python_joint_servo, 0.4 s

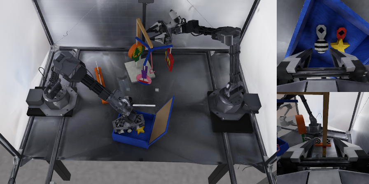R joints -57 24 7 97 78 -125, 297 -32 262, -33 94 1, 94 33 4, 50. L joints -26 25 5 4 60 -133, -174 64 49, 5 -1 -100, 29 -96 3, 47. Camera -742 4 1206, 57 1 -82, 3 -100 0
right.servo_j([-0.994, 0.411, 0.128, 1.700, 1.361, -2.177])
right.gripper.move(0.050)
left.servo_j([-0.445, 0.433, 0.086, 0.064, 1.055, -2.326])
left.gripper.move(0.047)

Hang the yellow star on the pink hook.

left.servo_j([-0.434, 0.405, 0.003, 0.082, 1.158, -2.317])
left.gripper.move(0.048)
